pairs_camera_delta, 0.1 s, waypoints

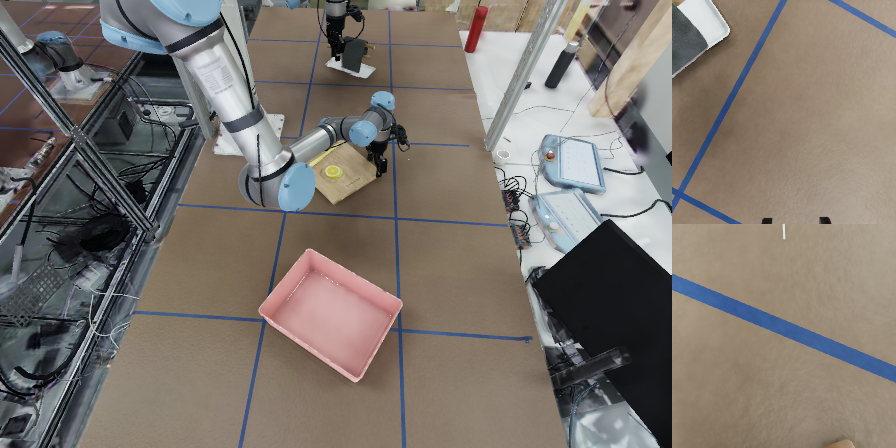R 151 -217 1356, 0 58 81, 31 77 -55, 87. L 0 -704 1445, 1 59 81, 41 74 -54, 35. Camera 996, 0 -57 -82

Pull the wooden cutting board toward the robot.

R: position x=+11 y=-16 z=-25 rotation rx=+0.1 ry=+0.6 rz=+0.0 grip=-1 | L: position x=-19 y=+100 z=-50 rotation rx=+0.1 ry=-1.8 rz=-2.6 grip=+1
